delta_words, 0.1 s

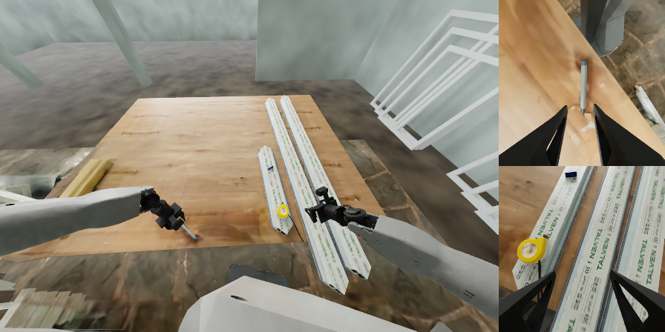R 309 651 253, -25 80 55, 91 0 41, 87. L -332 697 186, 27 94 -19, -58 0 -82, 41. Base. Head 12 53. Camera 774, 0 79 61, 100 0 0

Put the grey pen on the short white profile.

R right 0 tipaway 0 open 1 L right 3 down 6 near 2 tipaway 0 open 1 B500500500 E500501
